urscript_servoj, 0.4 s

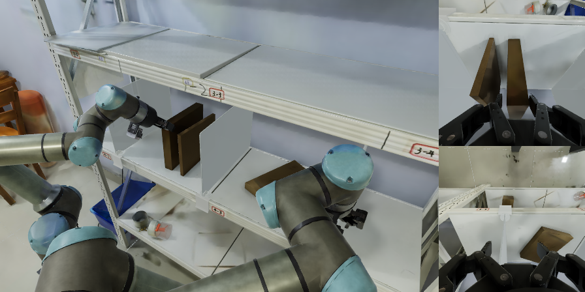R joints 45 -127 112 -95 -71 -40, 372 -410 216, 46 1 -89, 1 100 1, 88. L joints 44 -116 119 -128 -60 -35, 485 238 205, 70 1 -71, 0 100 0, 55. Camera -161 -411 778, 68 43 -60, 53 -85 0
servoj([0.7912, -2.2158, 1.9501, -1.6654, -1.2431, -0.6968]) # right
rq_move(0) # right
servoj([0.7763, -2.0270, 2.0736, -2.2334, -1.0477, -0.6133]) # left
rq_move(96) # left

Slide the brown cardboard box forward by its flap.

servoj([0.6280, -2.1653, 1.9752, -1.9203, -0.9683, -0.7591]) # left
rq_move(219) # left
